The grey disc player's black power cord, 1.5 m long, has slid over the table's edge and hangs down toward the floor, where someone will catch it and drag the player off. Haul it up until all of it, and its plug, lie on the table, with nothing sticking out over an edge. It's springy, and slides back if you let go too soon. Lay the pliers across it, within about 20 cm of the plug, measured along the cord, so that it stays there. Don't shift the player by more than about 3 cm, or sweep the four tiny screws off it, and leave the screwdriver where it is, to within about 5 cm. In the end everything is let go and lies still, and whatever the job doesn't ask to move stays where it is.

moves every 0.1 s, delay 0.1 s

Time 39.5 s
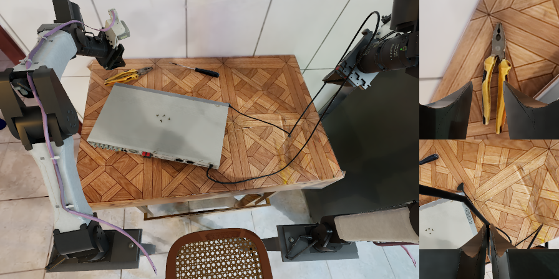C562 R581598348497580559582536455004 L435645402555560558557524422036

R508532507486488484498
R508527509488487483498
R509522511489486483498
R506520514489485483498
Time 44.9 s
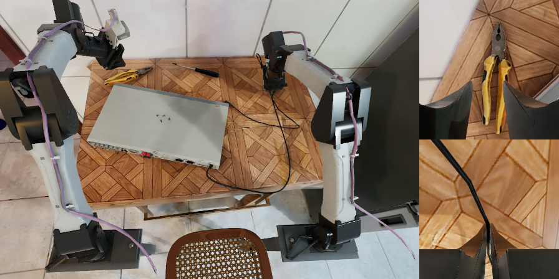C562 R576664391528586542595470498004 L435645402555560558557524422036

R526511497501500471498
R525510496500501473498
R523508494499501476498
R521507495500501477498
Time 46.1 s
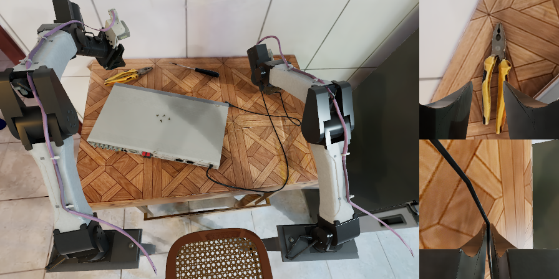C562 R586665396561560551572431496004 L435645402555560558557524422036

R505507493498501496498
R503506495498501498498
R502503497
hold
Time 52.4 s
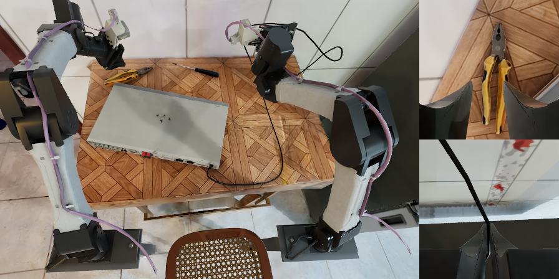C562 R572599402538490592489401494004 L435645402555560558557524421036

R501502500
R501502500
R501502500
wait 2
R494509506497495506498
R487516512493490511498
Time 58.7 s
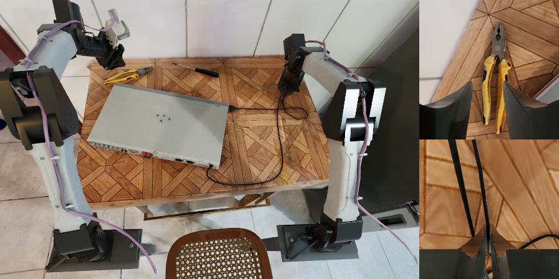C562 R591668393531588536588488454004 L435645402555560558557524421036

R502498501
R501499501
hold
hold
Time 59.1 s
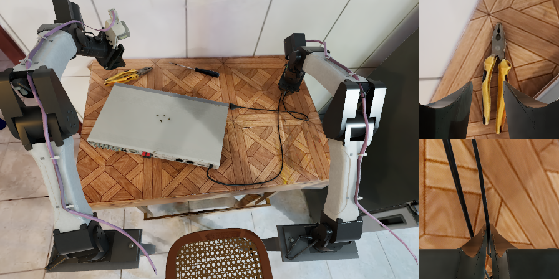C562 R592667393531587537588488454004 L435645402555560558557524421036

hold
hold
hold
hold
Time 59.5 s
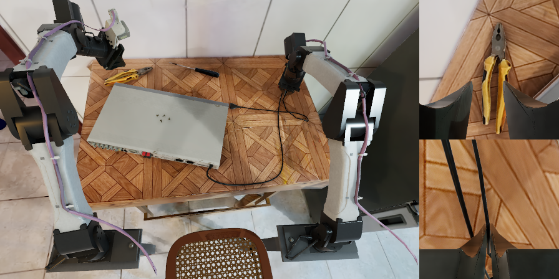C562 R592667393532587537588488454004 L435645402555560558557524421036

hold
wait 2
R500500500500499500528 L500500500500500500530
R500500500500499500528 L500500500500500500530
R500500500500499500519 L500500500500500500517
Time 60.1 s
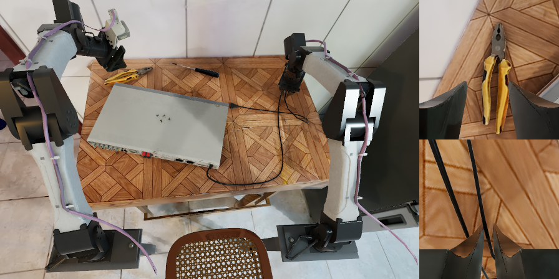C562 R592667393532587537588487454020 L435645402555560558557524421058

hold
hold
hold
R500485499500499499500 L500505502498500500500
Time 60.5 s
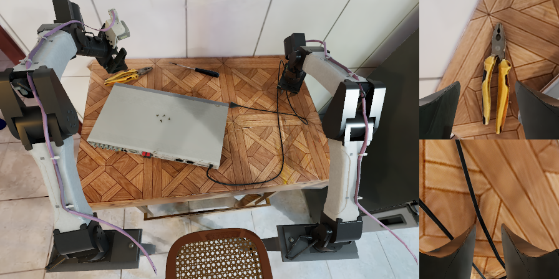C562 R592667393532587537588487454030 L435645402555560558557524421066

R500470499499499498500 L501510504495499499500
R500457501499498497500 L501513507494499498500
R501449506502498496500 L500515510495498498500
R502453501501498495500 L500515510495497498500
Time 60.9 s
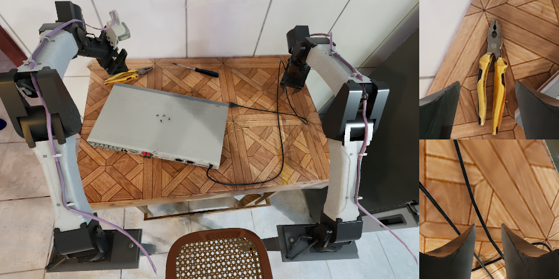C562 R592658392533588534588485454030 L435648401555562555558519420066

R503460498500498494500 L501513510494497498500
R505466489501498497500 L500513510494497498500
R506469481503498500500 L499515510494497499500
R506471477502498502500 L500513508495497499500
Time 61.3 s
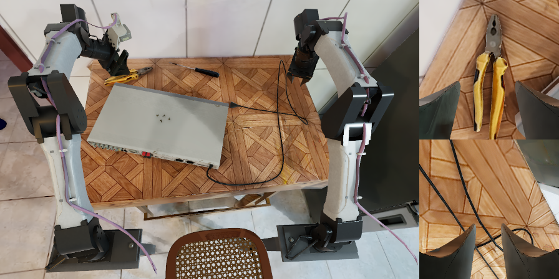C562 R594648389536587533587481456030 L434654403556566550560510421066

R506463473505498504500 L500511508497498500500
R509464470507499506500 L501508507
R511470462505499507500 L501507507500499502500
R511473461504499507500 L501509506
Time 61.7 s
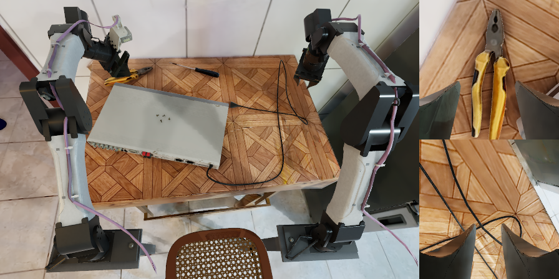C562 R596641382533587537588485455030 L434657404556567549561507421066

R509477463504498507500 L502510506499499503500
R507479466504497507500 L503511505
R502484476503497505500 L503509504
R500487481502497504500 L503509504
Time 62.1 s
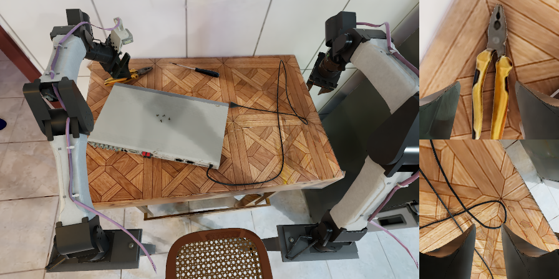C562 R601635371529587539588492454030 L434659404555568549562507421066

R499490483502498504500 L503511504499500502500
R501490481502498504500 L503514504
R503486481503498504500 L503516504498500502500
R501486486503498503500 L504511503
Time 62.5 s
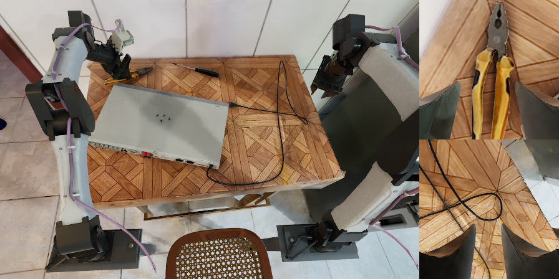C562 R602634367526588540589494454030 L434662405554569548562506422066

R500488487503498503500 L503508504
R500491486502498503500 L503506504500500503500
R500491485502498503500 L503507504
R501489486503499503500 L504508504
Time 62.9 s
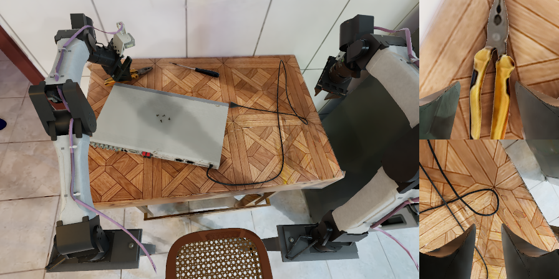C562 R603632364525588541589496455030 L434664405554570547562505422066

R500489486503499503500 L504508503
R500490486502498503500 L503509503499500502500
R500491488502498503500 L503511501
R499493490502498502500 L503509502
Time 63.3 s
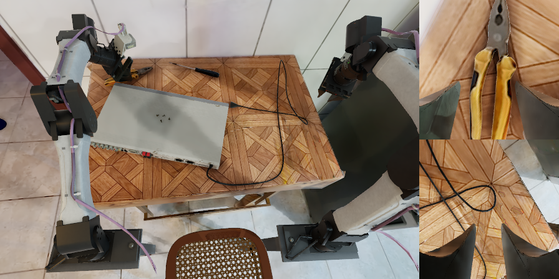C562 R604630362524588542589498454030 L434665405553571547562506422066

R498494491 L503507502
R497494493 L503507502
R497494494 L503507502
R497494494 L503507502
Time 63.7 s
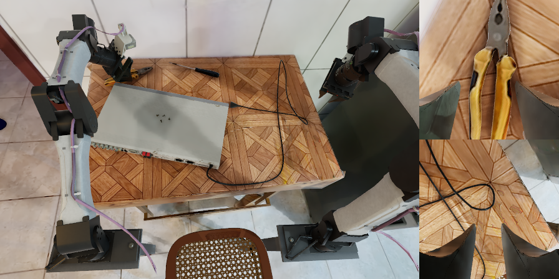C562 R604630361523588542589498454030 L434665405553571547562506422066

R497494494 L503507502
R498494495 L502506501
R499497497 L500504499
L499503498
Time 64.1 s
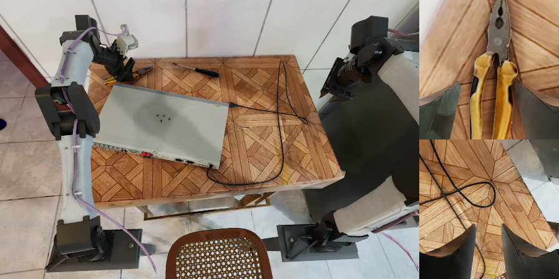C562 R603629360522587544590500456030 L435666406552571547562507421066

L499503498
L499503498
L499503498
L499503498
L499503498
L499503498
L499503498
L499503498
L499503498499500500460
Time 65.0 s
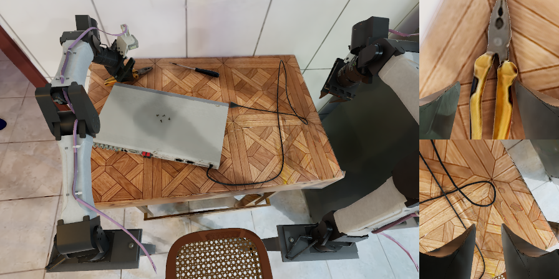C562 R603629359521587544590500456030 L435666406552571547562507421066

L500503498499500500460
L499500501500500500469
L499500501500500500468
L499499502501500500468
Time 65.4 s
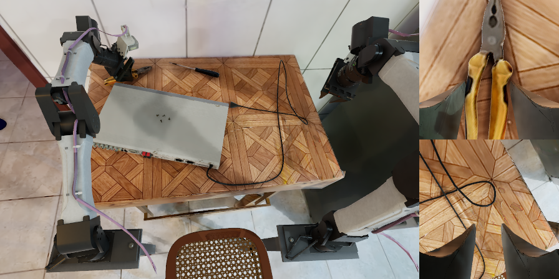C562 R603629359521587544590500456030 L435667405552572546562506421053

L499499502
hold
L500476501503499498490
L500452501505499497490
L509432498508498495490
L517410500513497493490
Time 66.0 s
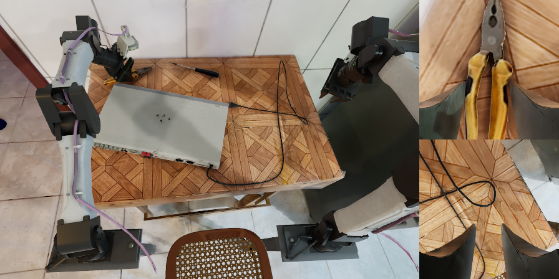C562 R603629359521587544590500456030 L435666404552573545562504422053

L516414502513498494490
L513418506514500495490
L511430509514501496490
L524434504513501496490
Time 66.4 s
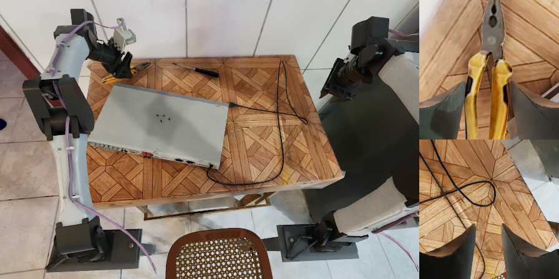C562 R603629359521587544590500456030 L436659402552571547566502425053

L537430500512500496490
L535427500512500497490
L529427502512501496490
L525433501511501494490
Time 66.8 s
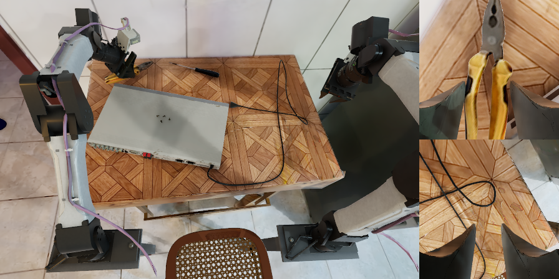C562 R603629359521587544590500456030 L441656402550571550567505426053

L531441499511500495490
L538442497511499495490
L547438494511498496490
L539434498512500496490
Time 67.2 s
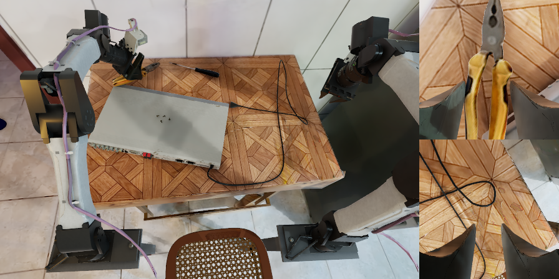C562 R603629359521587544590500456030 L447657399549571550569503427053

L539435496512499496490
L538439496512497496490
L540442494511495496490
L545441494511495496490
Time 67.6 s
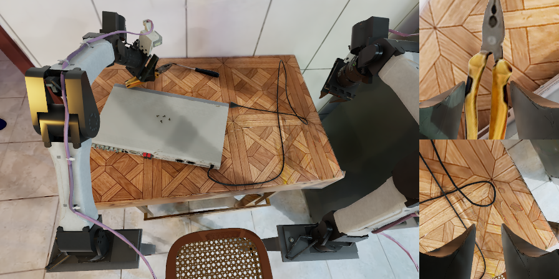C562 R603629359521587544590500456030 L460655396549571551570503428053

L549439494511496496490
L547439494511496496490
L545439495512495496490
L543440496512494495490
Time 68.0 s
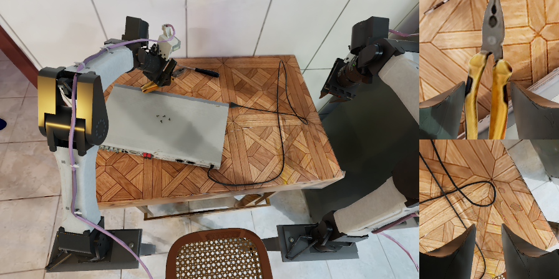C562 R603629359521587544590500456030 L474654391547572552572503430053

L543441496512494495490
L544442495512494495490
L544442495512494495490
L544442495512494494490
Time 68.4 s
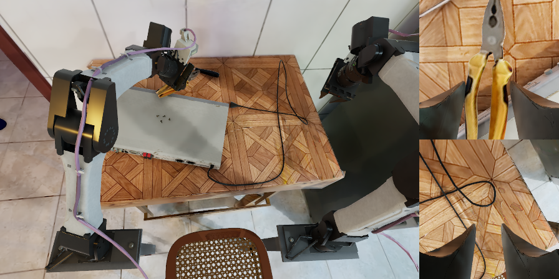C562 R603629359521587544590500456030 L488654387544572554574505433053

L544441496513494494490
L543441496513493493490
L543441496513493493490
L544441496512492493490
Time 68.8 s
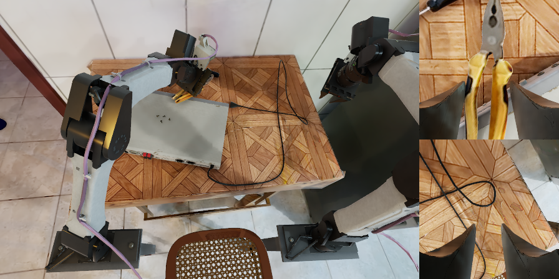C562 R603629359521587544590500456030 L502654383541572556577506436053

L544442497512492493490
L545442499513492492490
L546442502513492492490
L547444504513492491490
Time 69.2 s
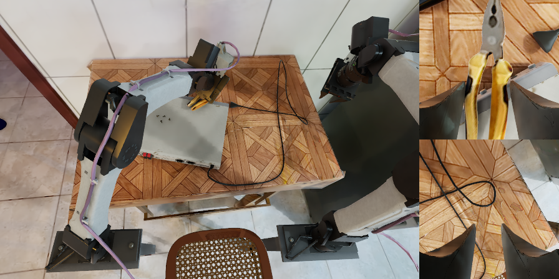C562 R603629359521587544590500456030 L515653377538572558579507439053

L548449504512492491490
L547459501510492493490
L546464499509492493490
L546463499509492493490
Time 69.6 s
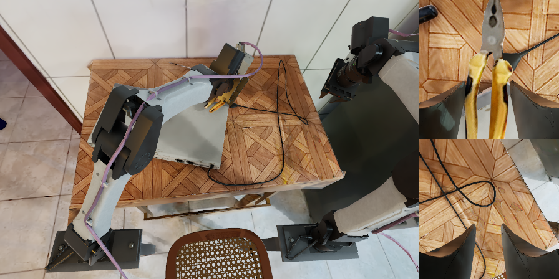C562 R603629359521587544590500456030 L530650374536569563582509443053

L546459500509492492490
L547457501510491491490
L547458501510491491490
L544467501509491491490
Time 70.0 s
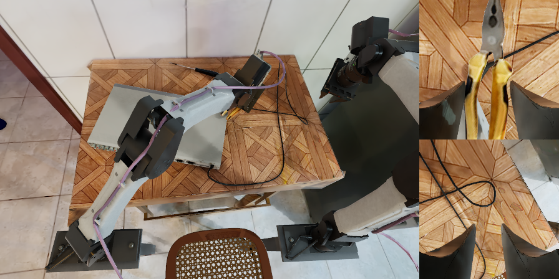C562 R603629359521587544590500456030 L543653370532569565584510447053

L541475501508491492490
L531486503505492493490
L523491505504494494490
L515482508505495493490
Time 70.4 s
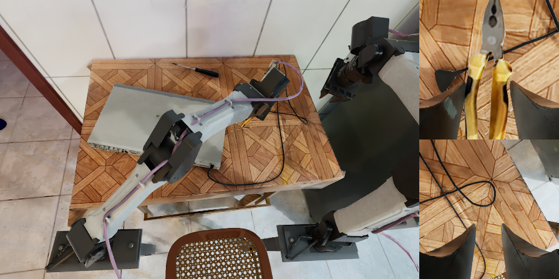C562 R603629359521587544590500456030 L554660367528570566587511451053

L511474510506496493490
L511468511507497492490
L511471511506497492490
L510477510505497493490
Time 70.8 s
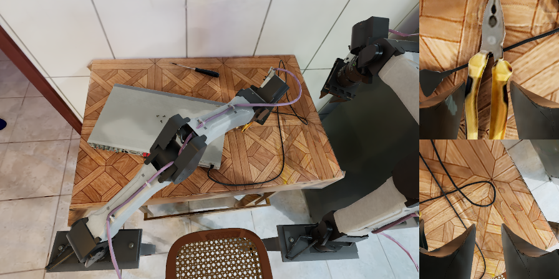C562 R603629359521587544590500456030 L555666367526572565588511453053

L510476509505498493490
L508480507504498494490
L508483507504498495490
L508486507503499495490
